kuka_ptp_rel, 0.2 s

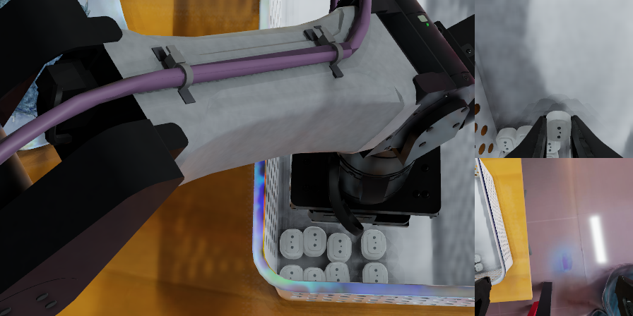R joints -12 75 90 -79 -6 -12, 273 -270 300, 45 1 -89, 2 -100 0, 90. L joints -43 117 79 -52 0 -56, 271 -24 29, 0 0 -100, 23 -97 0, 16. Camera 25 -6 770, 33 10 -94, 29 -96 0

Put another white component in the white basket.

L: PTP_REL {A1 -0.06, A2 -0.35, A3 -1.16, A4 0.86, A5 0.00, A6 -0.06}
L: GRIP(9.9)
